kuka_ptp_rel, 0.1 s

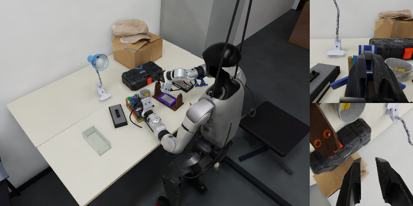R joints -72 -32 65 -7 -66 24 63, 399 6 146, 82 21 -53, 19 78 60, 21. L joints -17 29 -21 11 -29 -23 6, 382 149 95, 96 -23 15, -23 -97 1, 10. Camera -321 718 961, 50 -50 -71, -70 -71 0

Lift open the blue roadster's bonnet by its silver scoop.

R: GRIP(20.9)
L: PTP_REL {A1 0.00, A2 -0.15, A3 -0.01, A4 0.17, A5 0.10, A6 -0.18, A7 0.09}
L: GRIP(0.0)
